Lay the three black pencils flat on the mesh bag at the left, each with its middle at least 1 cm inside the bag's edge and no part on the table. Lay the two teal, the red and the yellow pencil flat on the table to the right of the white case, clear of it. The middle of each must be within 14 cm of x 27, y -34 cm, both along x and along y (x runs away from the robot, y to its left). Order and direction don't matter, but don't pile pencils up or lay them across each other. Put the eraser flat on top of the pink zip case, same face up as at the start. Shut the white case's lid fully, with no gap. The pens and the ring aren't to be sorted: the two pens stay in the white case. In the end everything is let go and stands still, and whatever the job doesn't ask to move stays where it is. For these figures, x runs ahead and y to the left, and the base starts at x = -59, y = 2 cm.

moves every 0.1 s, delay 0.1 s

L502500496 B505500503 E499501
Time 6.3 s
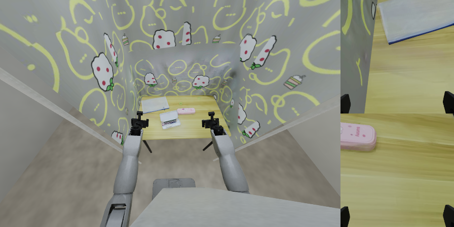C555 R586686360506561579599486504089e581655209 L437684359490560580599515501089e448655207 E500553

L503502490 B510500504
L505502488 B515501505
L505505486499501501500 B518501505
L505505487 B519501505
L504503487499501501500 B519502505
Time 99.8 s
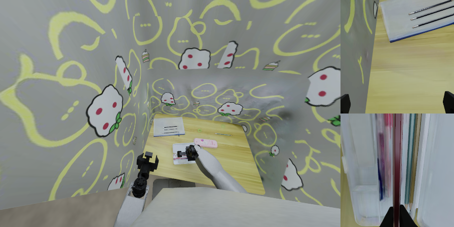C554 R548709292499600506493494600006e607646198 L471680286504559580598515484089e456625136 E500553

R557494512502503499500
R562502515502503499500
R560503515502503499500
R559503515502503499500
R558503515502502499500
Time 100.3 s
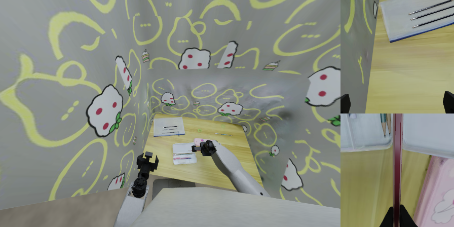C554 R576705301500599510500490599006e621641196 L471680286504559580598515484089e456625136 E500553

R558502516502502499500
R559502518502503499500
R558502521503503500500
R557503522503503500500
R556503524502503499500
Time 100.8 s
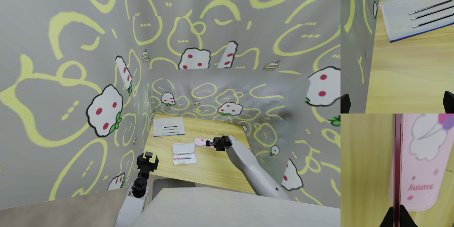C554 R608706312501599515506485599006e630636199 L471680286504559580598515484089e456625136 E500553

R555501527502502499500
R554500532503502500500
R556499533503503500500
R555500533503503499500
R554500534503503499500
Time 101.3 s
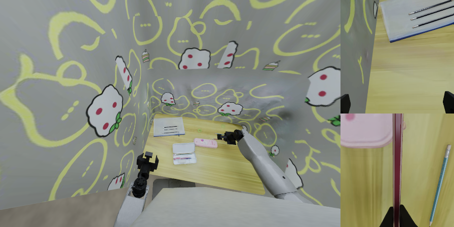C554 R633707325502598518510482598006e634634208 L471680286504559580598515484089e456625136 E500553

R543511528502503500500
R534521522
R516528512
R502532503
R494529499
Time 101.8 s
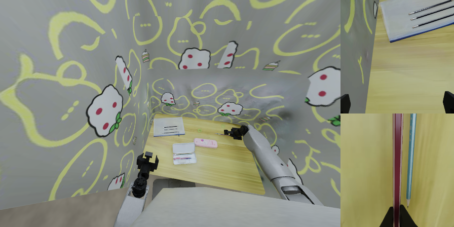C554 R651716336504598520513479597006e635633221 L471680286504559580598515484089e456625136 E500553

R494523500
R498515501
R499509503
R499506502
R499504502
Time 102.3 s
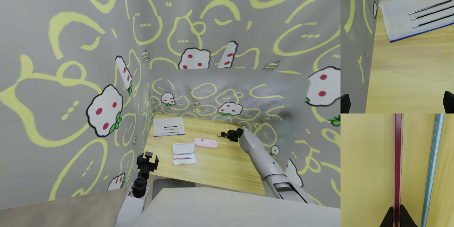C554 R650724336503598520513480597006e631635223 L471680286504559580598515484089e456625136 E500553

R499503501
R499502500
R498501500
R498501501
R499502500
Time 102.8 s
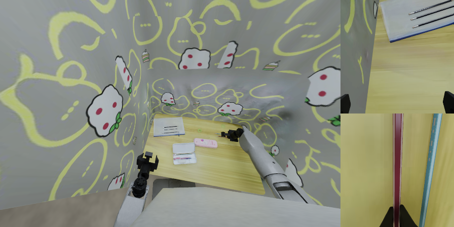C554 R650724336504598520513480597006e631635223 L471680286504559580598515484089e456625136 E500553

hold
hold
hold
hold
R500500500501500500514
R500500500501500500505
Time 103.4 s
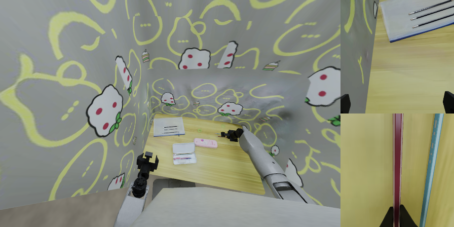C554 R650724336503598520513479597010e631635223 L471680286504559580598515484089e456625136 E500553

hold
hold
hold
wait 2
R500491500
R500482500
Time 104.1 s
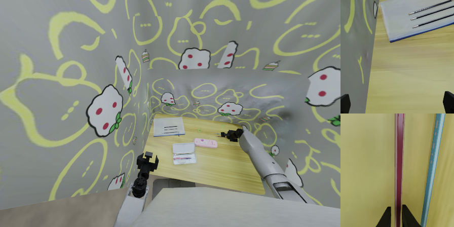C554 R649724336503598521512479597010e632635222 L471680286504559580598515484089e456625136 E500553

R498467499
R499456498
R480464489501499499500
R459479480502498499500
R442496470501496500500
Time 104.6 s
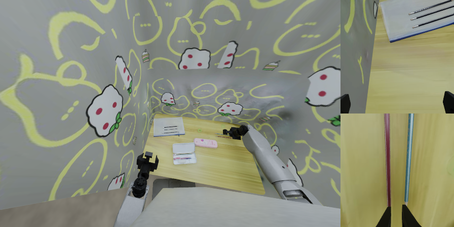C554 R643706334505597524512475596010e635634214 L471680286504559580598515484089e456625136 E500553

R433507464500495501500
R436507466501496501500
R441502470502497500500
R441500472502497500500
R441499474503497501500
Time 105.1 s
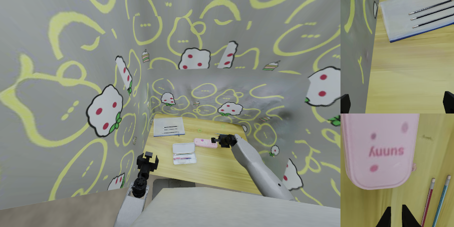C554 R611708317503597526505474596010e629637198 L471680286504559580598515484089e456625136 E500553

R440500473503497501500
R440501471502497500500
R440501471502497501500e477507477
R441499473502498501500e475507479
R440499473502498501500
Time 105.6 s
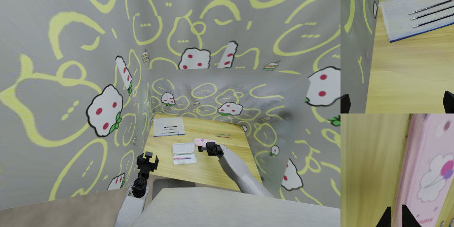C554 R585709304501595530499470595010e622639188 L471680286504559580598515484089e456625136 E500553

R439499473502497501500
R447499477502498501500
R455499481502498500500
R465499486
R471499489502499500500
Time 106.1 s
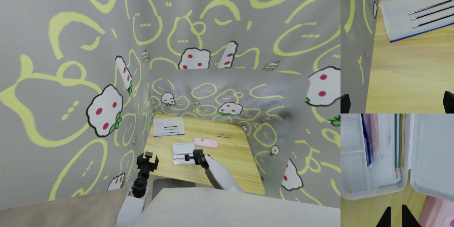C554 R558709291499595532494468594010e612641180 L471680286504559580598515484089e456625136 E500553

R480504495
R486509499
R492510503
R496510506
R498506507
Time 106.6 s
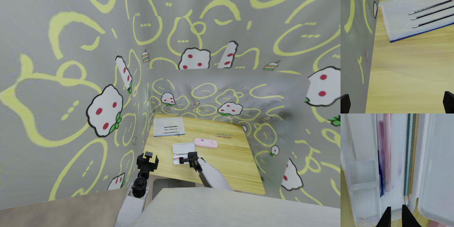C554 R549712289498594534493466594010e607643179 L471680286504559580598515484089e456625136 E500553

R499505506
R499504504
R499503503
R499501502
R500500502
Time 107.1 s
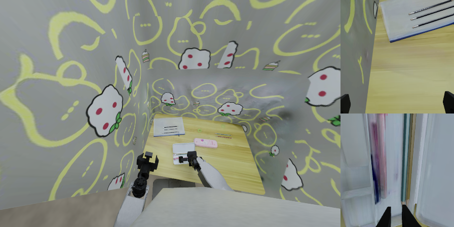C554 R549714291499594534494466594010e605644180 L471680286504559580598515484089e456625136 E500553

R500499503
R500499502
hold
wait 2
R497508507
R494514513
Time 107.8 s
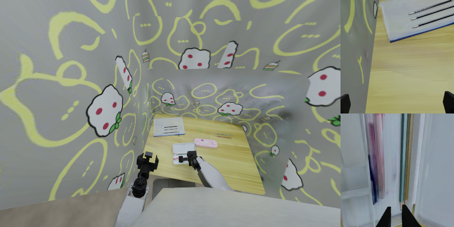C554 R549715292499594534494466594010e604644182 L471680286504559580598515484089e456625136 E500553

R494511511
R494506509
R495507508
R496511505
R496510503
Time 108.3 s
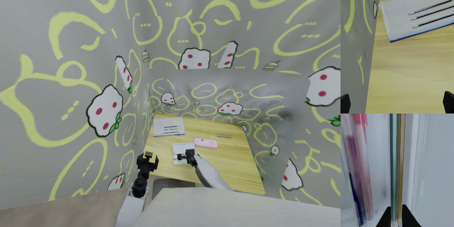C554 R547721296499594534494466594010e601646185 L471680286504559580598515484089e456625136 E500553

R498505501
R498505500
R498506500
R498506500
R498506498
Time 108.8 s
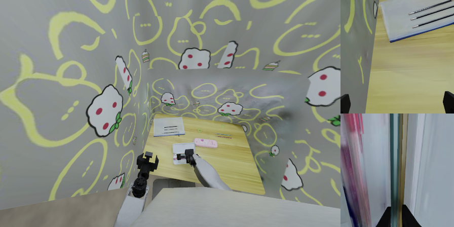C554 R546724297499594534494466594010e599647186 L471680286504559580598515484089e456625136 E500553

R498506497
R499505496
R499504497
R499503497
R499503497
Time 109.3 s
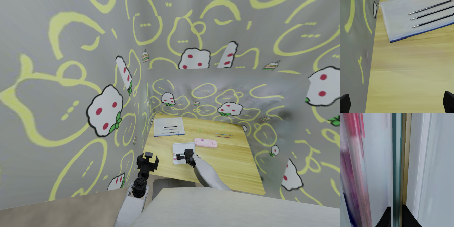C554 R546724297499594535494465593010e599647186 L471680286504559580598515484089e456625136 E500553

R499503496
R499503496
R500503497
R500502497
R500502497
R500502498
R500502498
R500502498
R500501498
R500502498
R500502498
R500501498
R499501498
R499501498
R500501498
R500501498499499500495
R500501498499499500495
R500502497499499500495
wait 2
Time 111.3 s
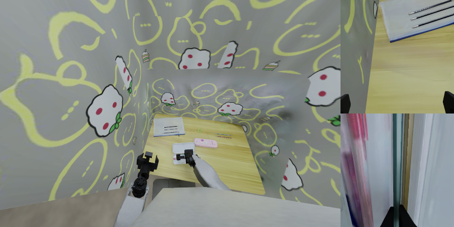C554 R545725297498593536493464593005e599647186 L471680286504559580598515484089e456625136 E500553

hold
R500501499500500500506
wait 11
R501498499
R502495499
R501492498
R500488499
R502489503
R503491507
R503492508
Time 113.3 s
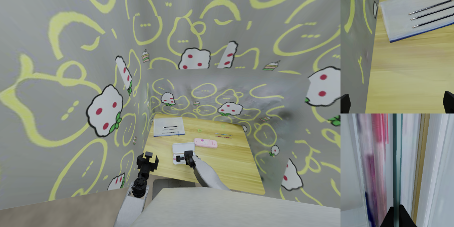C554 R545724294498594533493467594005e599646185 L471680286504559580598515484089e456625136 E500553

R503492508
R503492508
R503493508
R501495506
R501497504
R501497503
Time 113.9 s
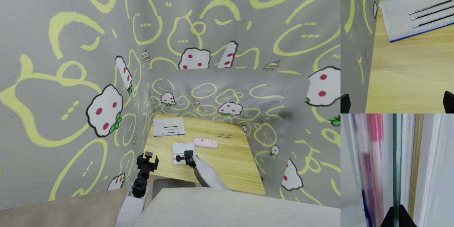C554 R545723294498594534493466594005e600646185 L471680286504559580598515484089e456625136 E500553

R501498503
hold
hold
hold
hold
